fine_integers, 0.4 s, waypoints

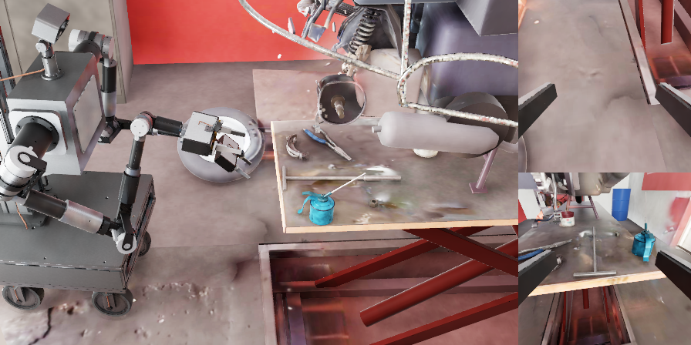R 669 -139 152, 98 -3 -21, -3 -100 0, 82. L 631 426 -395, 72 3 -69, 2 -100 -2, 82. Base. Camera 868 -1715 1297, -7 78 -62, 100 9 0
66891,-13854,15168,24229,-342,19630,8162,63130,42585,-39491,-28675,-205,-12216,8200,0,0,0

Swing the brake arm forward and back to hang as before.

66882,-13833,15165,24227,-330,19631,8162,63127,42593,-39495,-28674,-208,-12207,8200,1850,-520,384
